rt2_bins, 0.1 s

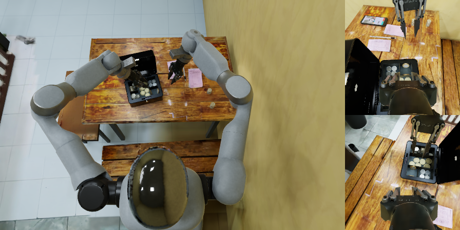R 603 -45 160, -15 36 -92, 91 41 0, 35. L 596 90 141, 10 -51 -86, -98 -19 0, 35. Camera -41 -23 1238, 37 -2 -93, -3 -100 1

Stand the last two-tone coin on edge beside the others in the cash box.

0 128 128 128 128 128 128 170 130 130 131 129 127 128 168
